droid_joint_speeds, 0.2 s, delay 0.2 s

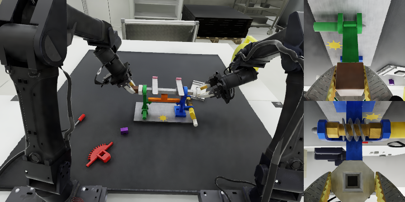R joints -6 119 81 -64 -59 78, 365 -164 130, 2 86 -51, -100 2 0, 38. L joints -8 112 85 -57 32 -102, 364 111 132, 0 -54 -84, 100 0 0, 22. Camera -155 38 522, 76 -1 -65, 2 -100 4

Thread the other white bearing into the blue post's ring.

[-0.08, 0.09, 0.10, -0.20, 0.01, -0.19, 0.40, -0.05, 0.01, 0.05, -0.07, -0.03, -0.05, 1.00]
